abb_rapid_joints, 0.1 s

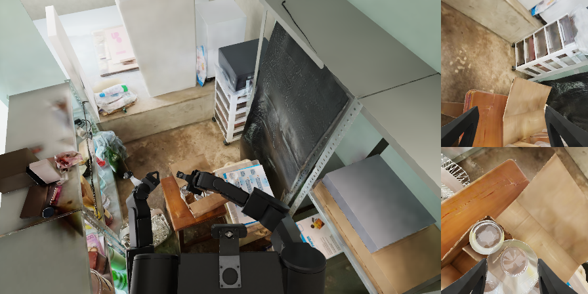R joints -44 1 63 -77 -27 11 65, 456 141 115, 36 41 -84, 92 -33 23, 49. L joints 6 -17 11 101 58 21 -49, 478 319 144, 85 -23 -48, 22 -67 71, 66. Camera -110 39 1289, 55 -3 -84, -3 -100 2
T_ROB_R: MoveAbsJ [-43.8,1.2,62.8,-77.3,-26.8,11.4,64.9], vmax, fine, tool0;
T_ROB_R: g_MoveTo 48.6;
T_ROB_L: MoveAbsJ [6.3,-16.8,10.8,100.8,58.4,21.4,-49.4], vmax, fine, tool0;
T_ROB_L: g_MoveTo 65.6;

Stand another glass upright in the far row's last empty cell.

T_ROB_R: MoveAbsJ [-43.6,1.2,62.6,-77.4,-27.0,11.2,65.0], vmax, fine, tool0;
T_ROB_R: g_MoveTo 37.7;
T_ROB_L: g_MoveTo 66.1;
